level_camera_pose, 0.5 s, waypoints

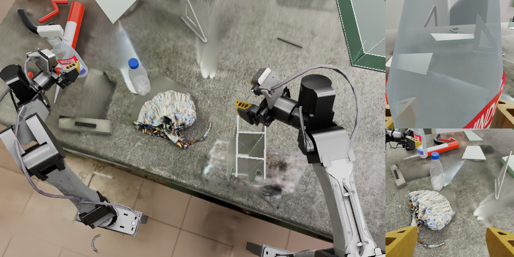R 136 693 305, -70 43 57, 61 -5 79, 60. L -411 890 519, 61 10 78, 79 -3 -61, 59. Camera 1051, 0 96 30, 100 0 0
R534673326430543557561495579060 L397723380561510578579497439059

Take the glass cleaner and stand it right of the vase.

R534673326430543557561495579061 L398715379563508578578500437019
